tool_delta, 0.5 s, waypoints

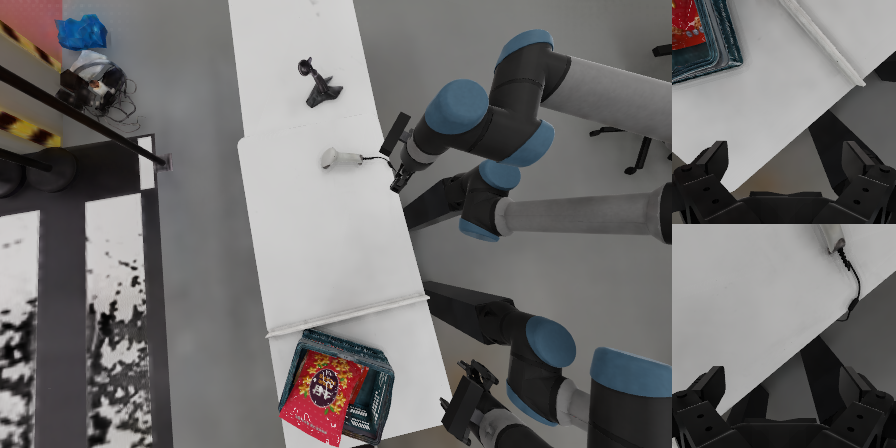R 180 605 234, -2 100 1, 49 0 87, 85. L 277 599 -286, -1 100 1, 51 0 86, 85. Camera 907, 0 99 15, 100 0 0

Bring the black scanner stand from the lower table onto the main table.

R644643560518531466500 L500500500
